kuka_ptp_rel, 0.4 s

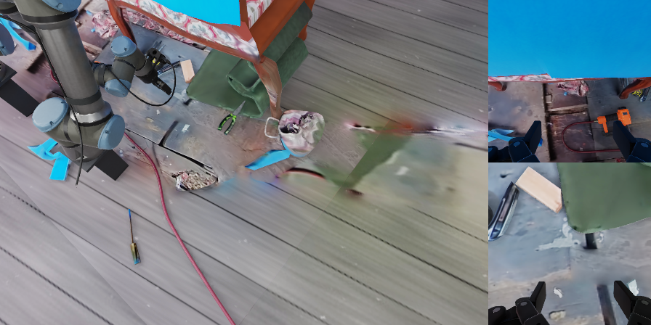R joints -69 -111 -152 5 85 24, 388 -329 175, 25 -3 -97, -8 -100 1, 85. L joints -46 -53 -111 -87 72 42, 367 357 648, 47 -1 -89, -2 -100 0, 88. Camera -56 -1095 1188, 31 24 -92, 56 -83 -3

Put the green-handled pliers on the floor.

R: PTP_REL {A1 -20.37, A2 -5.73, A3 3.95, A4 6.87, A5 4.91, A6 -19.84}
R: GRIP(84.7)
